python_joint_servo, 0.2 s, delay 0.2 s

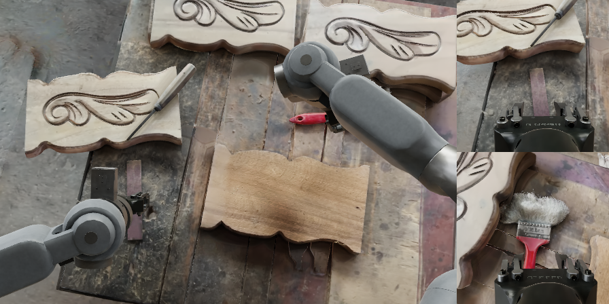R joints 13 68 -67 75 157 33 88, 568 -165 51, 13 -32 -94, -93 -37 0, 55. L joints 67 -27 3 -137 -112 22 -79, 328 240 38, 42 6 -91, 14 -99 0, 55. Camera 88 -11 1183, 30 5 -95, 17 -98 0
right.servo_j([0.222, 1.192, -1.167, 1.306, 2.740, 0.580, 1.527])
right.gripper.move(0.055)
left.servo_j([1.177, -0.466, 0.058, -2.392, -1.957, 0.387, -1.384])
left.gripper.move(0.055)

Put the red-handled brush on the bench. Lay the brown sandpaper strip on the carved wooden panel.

right.servo_j([0.222, 1.250, -1.186, 1.207, 2.783, 0.644, 1.528])
left.servo_j([1.116, -0.475, 0.142, -2.390, -1.960, 0.308, -1.425])
left.gripper.move(0.054)
